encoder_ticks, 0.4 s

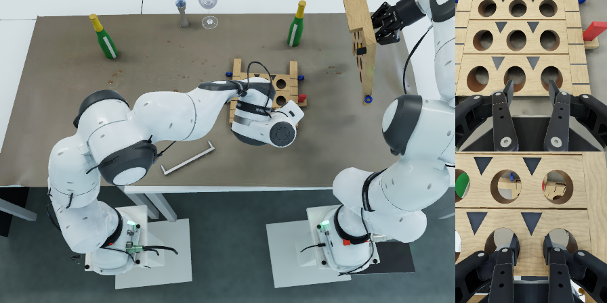R joints -40 -4 17 -106 37 86 64, 502 -434 321, 0 62 -79, -100 -1 -1, 33. L joints -67 22 -3 -111 54 140 -101, 364 -166 59, 57 -4 -82, -7 -100 0, 54. Camera -228 -16 1160, 39 1 -92, -1 -100 -2
1592,1998,2240,837,2464,3023,2777,33,1284,2300,2016,784,2659,3636,894,54

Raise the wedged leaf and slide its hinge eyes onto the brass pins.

1592,1998,2240,837,2464,3023,2778,0,1288,2361,2035,819,2675,3668,885,54
